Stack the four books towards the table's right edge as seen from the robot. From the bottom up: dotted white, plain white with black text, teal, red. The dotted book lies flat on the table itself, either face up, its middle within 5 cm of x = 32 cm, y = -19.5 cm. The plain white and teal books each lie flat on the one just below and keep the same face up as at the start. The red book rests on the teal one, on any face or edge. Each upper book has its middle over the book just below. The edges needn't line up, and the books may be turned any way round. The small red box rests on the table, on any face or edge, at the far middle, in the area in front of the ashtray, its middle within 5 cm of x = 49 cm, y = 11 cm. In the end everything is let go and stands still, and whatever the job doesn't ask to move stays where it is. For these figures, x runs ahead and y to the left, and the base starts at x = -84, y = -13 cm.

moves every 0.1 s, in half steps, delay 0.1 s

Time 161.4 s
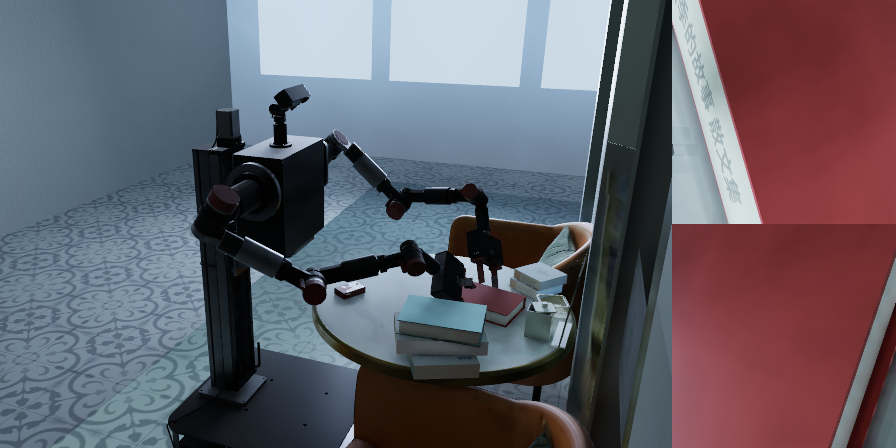C520 R608712675569566529481556419071e489677636 L625712699499571430429450450070e566668788 E500552

R509502512e505488517 L491502488
R509500512e505488517 L491500488
R507496512 L491498488
R506492509 L494494491
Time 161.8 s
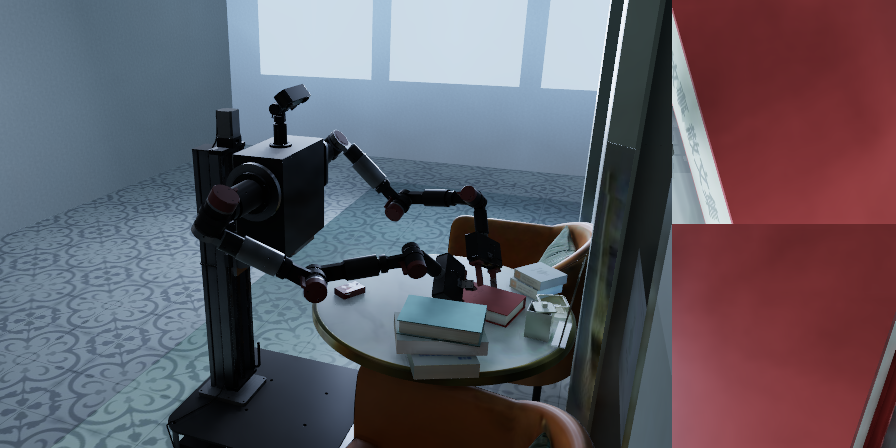C520 R609713677569567529480556419071e490676638 L624713698499571430429450450070e565668788 E500552

R505490507 L496490495
R505474507 L495474493
R507458508 L495460493
R507446506 L498450494
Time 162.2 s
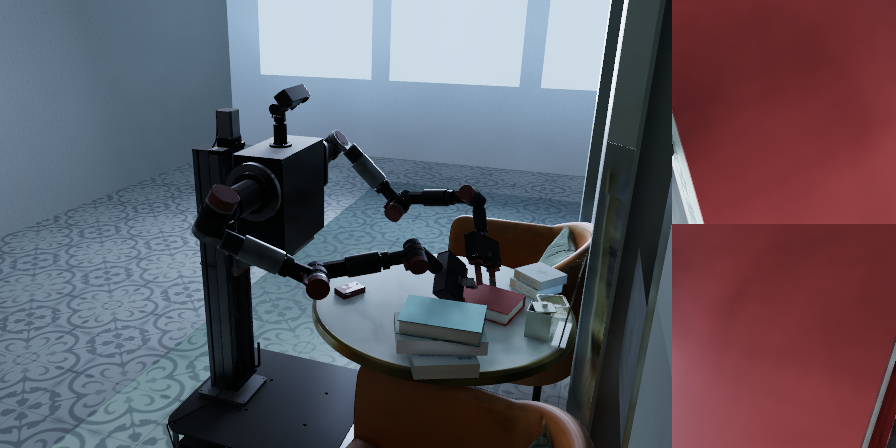C520 R610711678568568528479554419071e491673638 L624711697500572431430451449070e565668788 E500552

R503440503 L499442496
R501452502 L497454497
R501462502 L497466497
R501480502 L497482497
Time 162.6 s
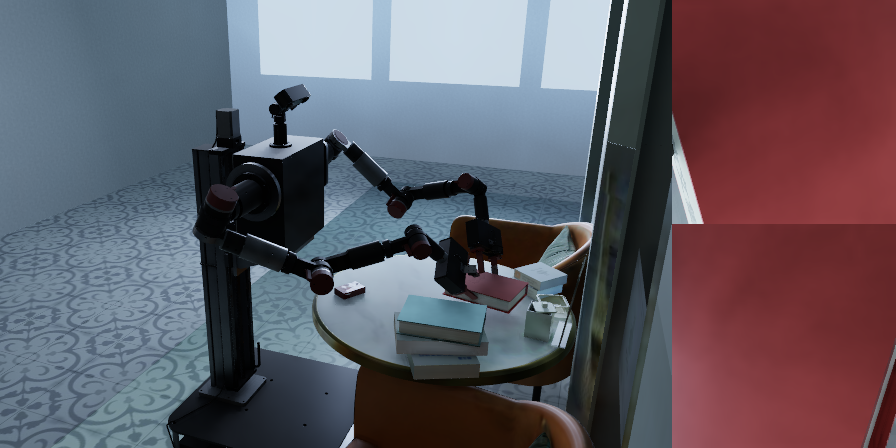C520 R610701678568568528479554419071e493670639 L624701697501572431429451449070e567665788 E500552

R503490503e498496512 L499492496
R503496503e498498512 L497496497
R501496504 L497498497
R501496502 L497498497
